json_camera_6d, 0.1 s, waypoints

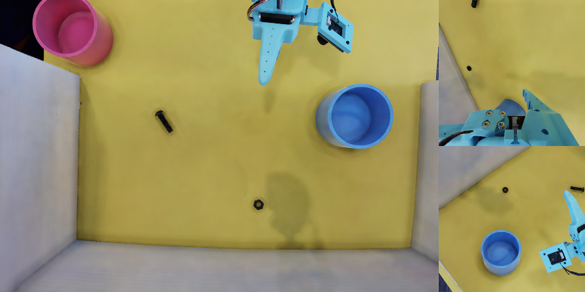R 65 -102 386, 5 55 83, 23 -82 53, 114. Camera 446, -1 4 -100
{"arm": {"position": [0.065, -0.102, 0.386], "rotation": [-0.971, -0.165, 0.170, 0.231, -0.816, 0.529], "gripper": 0.114}}

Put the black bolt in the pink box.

{"arm": {"position": [0.061, -0.100, 0.386], "rotation": [-0.971, -0.171, 0.167, 0.234, -0.826, 0.513], "gripper": 0.108}}
